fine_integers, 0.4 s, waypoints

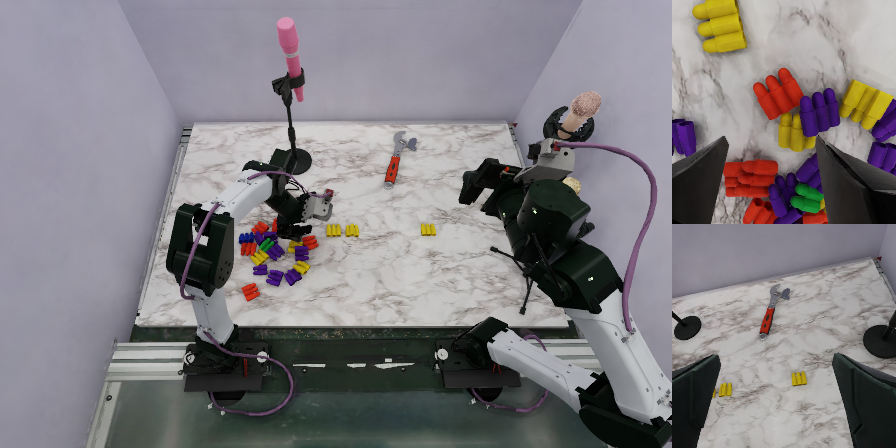R 242 -251 403, 99 -4 -15, -7 -98 -18, 87. L 326 130 75, -6 -52 -85, -99 16 -3, 65. Camera -174 46 947, 51 -1 -86, -1 -100 0
24240,-25064,40318,-23026,2611,-19828,8700,32595,13047,7457,17373,-20521,5229,6466

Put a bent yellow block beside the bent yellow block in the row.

24233,-25073,40335,-23013,2621,-19835,8700,30894,15988,7107,17244,-20747,4662,6508
